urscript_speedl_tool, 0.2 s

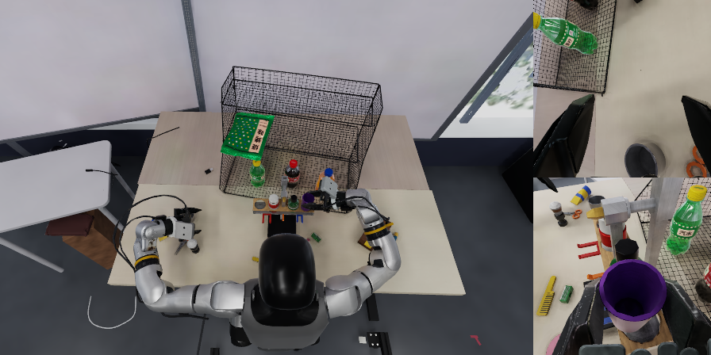R 124 835 466, -87 45 22, 27 4 96, 39. L -230 881 416, 66 59 46, -5 65 -76, 64. Camera 1027, 0 83 55, 100 1 0

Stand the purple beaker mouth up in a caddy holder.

speedl(in_tool([0.000, -0.002, 0.001, 0.01, 0.02, 0.02]), a=5) # right
rq_move(255) # right
speedl(in_tool([-0.216, -0.021, 0.011, -0.62, -1.09, 0.11]), a=5) # left
rq_move(53) # left
